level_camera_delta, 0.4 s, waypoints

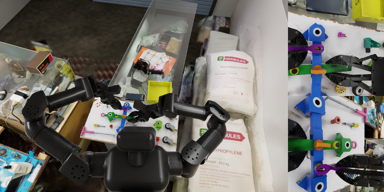R -66 1056 506, -70 70 11, 16 0 99, 24. L -142 1016 571, 48 87 -6, -12 0 -99, 7. Camera 1091, 2 84 55, 100 -3 0

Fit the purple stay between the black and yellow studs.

R501502500500501499476 L500508499499500500493
